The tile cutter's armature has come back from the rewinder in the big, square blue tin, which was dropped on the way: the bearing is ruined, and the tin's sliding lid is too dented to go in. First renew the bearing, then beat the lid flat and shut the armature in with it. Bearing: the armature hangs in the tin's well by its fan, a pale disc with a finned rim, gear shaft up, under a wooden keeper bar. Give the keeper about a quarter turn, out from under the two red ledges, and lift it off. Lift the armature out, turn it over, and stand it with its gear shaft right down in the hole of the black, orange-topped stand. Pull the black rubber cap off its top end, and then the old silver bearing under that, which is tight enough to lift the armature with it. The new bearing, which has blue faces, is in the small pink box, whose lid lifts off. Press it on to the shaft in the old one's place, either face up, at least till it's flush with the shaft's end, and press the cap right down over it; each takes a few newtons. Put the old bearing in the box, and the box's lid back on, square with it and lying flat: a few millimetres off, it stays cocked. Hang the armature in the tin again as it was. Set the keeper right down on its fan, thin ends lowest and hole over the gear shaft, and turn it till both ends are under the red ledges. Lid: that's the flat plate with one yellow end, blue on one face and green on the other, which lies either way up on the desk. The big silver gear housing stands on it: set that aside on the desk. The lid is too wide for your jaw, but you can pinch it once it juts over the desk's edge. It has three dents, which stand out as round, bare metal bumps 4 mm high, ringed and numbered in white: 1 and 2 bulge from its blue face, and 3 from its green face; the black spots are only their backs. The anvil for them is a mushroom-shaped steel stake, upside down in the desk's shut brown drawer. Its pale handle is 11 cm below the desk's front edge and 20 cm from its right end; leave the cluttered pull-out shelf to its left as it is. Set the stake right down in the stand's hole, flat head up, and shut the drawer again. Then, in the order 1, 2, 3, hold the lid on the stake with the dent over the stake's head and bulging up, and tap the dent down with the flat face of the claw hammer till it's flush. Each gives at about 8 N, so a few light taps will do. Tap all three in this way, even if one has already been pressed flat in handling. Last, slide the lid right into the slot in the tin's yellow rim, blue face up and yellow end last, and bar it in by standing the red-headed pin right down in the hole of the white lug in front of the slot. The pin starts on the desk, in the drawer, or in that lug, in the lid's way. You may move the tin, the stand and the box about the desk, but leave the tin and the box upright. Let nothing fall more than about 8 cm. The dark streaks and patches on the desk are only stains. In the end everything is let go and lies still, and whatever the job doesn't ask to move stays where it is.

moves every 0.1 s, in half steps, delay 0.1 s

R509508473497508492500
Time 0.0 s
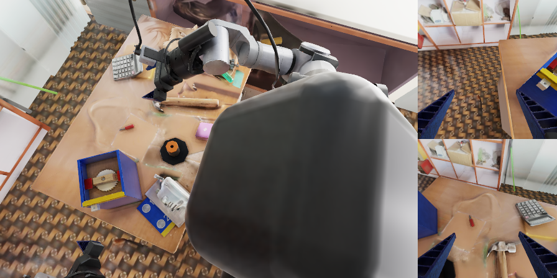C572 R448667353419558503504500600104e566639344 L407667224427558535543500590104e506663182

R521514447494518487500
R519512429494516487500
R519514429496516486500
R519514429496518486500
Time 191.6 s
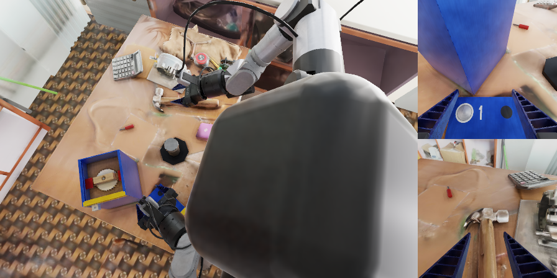C572 R462708364412547506507500600055e557614361 L444714270435547560568500573089e477649171

R485502502
R487502501
R487502501
R487502501
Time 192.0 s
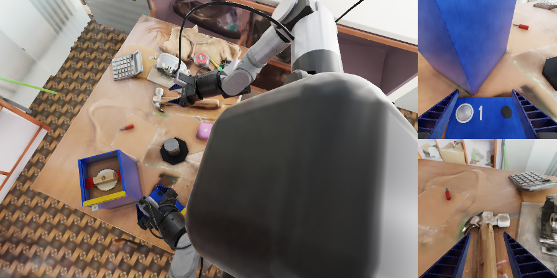C572 R459709364412547506507500600055e556616361 L444714270435547560568500573089e477649171

R489502502
R494500501
hold
hold
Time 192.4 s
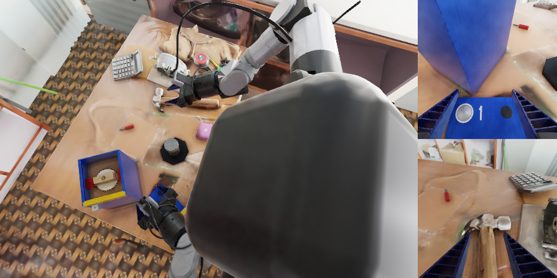C572 R458709364412547506507500600055e555617360 L444714270435547560568500573089e477649171

hold
R498510501 L496512505
R497520499 L491524508
R499526498 L490532504
R500526500500504500500 L493536497
R500528500 L509526487494500494500
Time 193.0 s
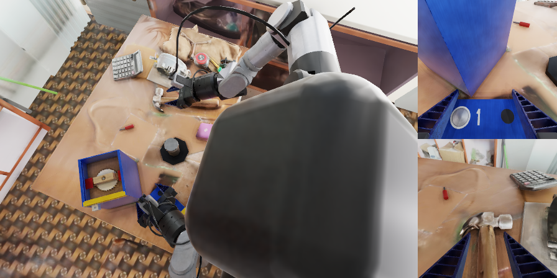C572 R457714364412547507508500600055e554621359 L442719272435546561568500573089e477650173

R502530499 L521514477487500487500
R504534502 L532504473483506485500
R503532501 L540502470481510481500
R503518501 L544502468480512479500
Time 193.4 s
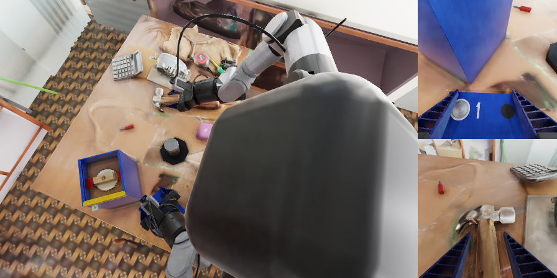C572 R457720364412547508509500600055e553625357 L448721267443560557571501570089e474647171

R501506502 L546504469478514481500
R500500500500498500460 L545504467478514481500
R502502499500498500460 L546504464478512481500e476472489
R503502501500500500460 L529474475490506487500e486476481
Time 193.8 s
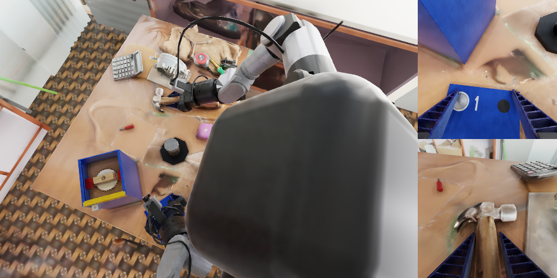C572 R457720364412547507508500600030e552626356 L457721261459575552578500563089e468640169

R503502501500500500472 L510444486500500493500
R502502499500500500472 L499448498
R502500499500500500472 L509470492512498493460
L519482478523496483460
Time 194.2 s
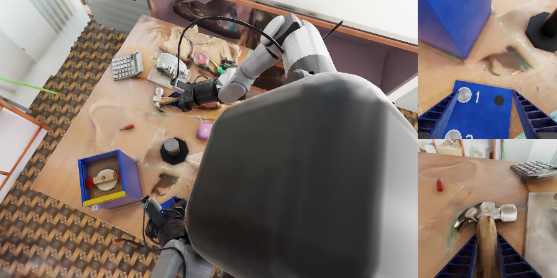C572 R457720364412547508508500600030e552626356 L459711260462575554578494562075e467635163

L524494466525494480465
L526498470527494479485
R502486499 L528500469527492479495
R500468500 L525500468527492479500
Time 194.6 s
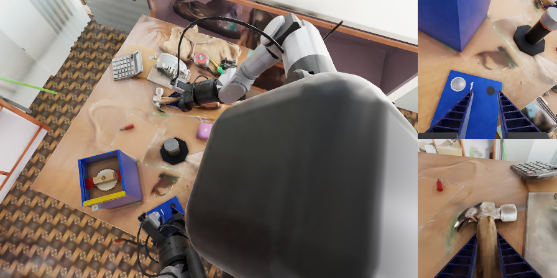C572 R458720364413548507508500600030e553624357 L465709255472566570572466561041e475631148

R499454498 L524504466527492479500
R493446497 L523504465527492479500
R499448491 L524506464527490479500
R501446490 L522506463525488480500
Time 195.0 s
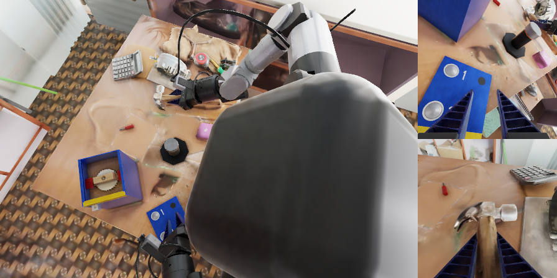C572 R459711363413548507509500600030e556617360 L470708249477553582562443554041e492632139

R501446490 L523508462524486478500
R501446490 L523506465525484480500
R496464493 L522508463525482480500
R492484498 L520508464525480480500
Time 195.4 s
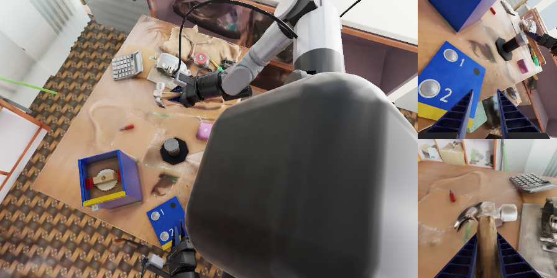C572 R461704361413548507508500600030e558612362 L475707245476540588549427547041e511636136

R493492500 L520510464523478481500
R492492503 L521510466522478482500e574510517
R492492503 L522512467522476482500e564506519
R492492503 L523512469520476483500
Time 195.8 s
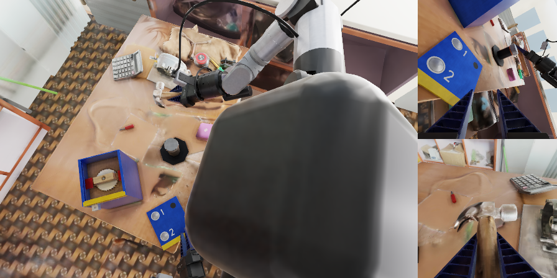C572 R461704361412548507508500600030e558611362 L478708239466527590532413538041e529639139

R494492501 L526512470519474481500
R496494500 L523512469520474483500
R497496499 L524514471520474483500
L521516470520474483500
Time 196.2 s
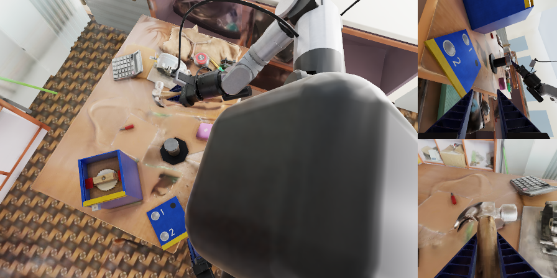C572 R460703361412547507508500600030e558611362 L483709233451516586514404526041e541642147

L522522475522476482500
L518528477520478483500
L512522485511488488500
L506522494507494493500
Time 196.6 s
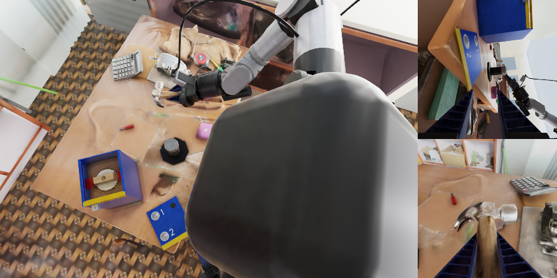C572 R460703361412547507508500600030e558611362 L486712230442511581502401516041e545645152

L501520497508496495500
L503522498507496493500
L503518498506496494500
L503516501505496497500
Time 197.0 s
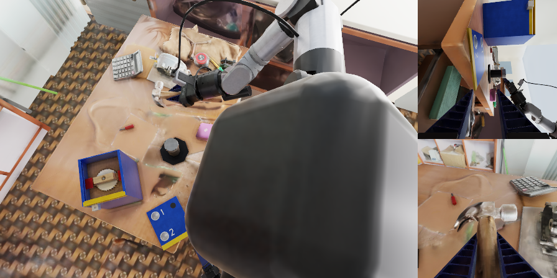C572 R460703361412547507508500600030e558611362 L486716229439508579498400509041e543648156

L503516501505496497500
L504516500506498494500
L504514500504498495500
L502510499
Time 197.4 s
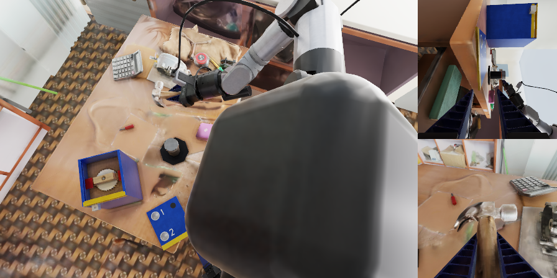C572 R460703361412547507508500600030e558611362 L486718229438507578496400506041e542650159

L503504501
hold
hold
R501482494486504504490 L500502512502488499500
R504464488472508508490 L500504523503476501500
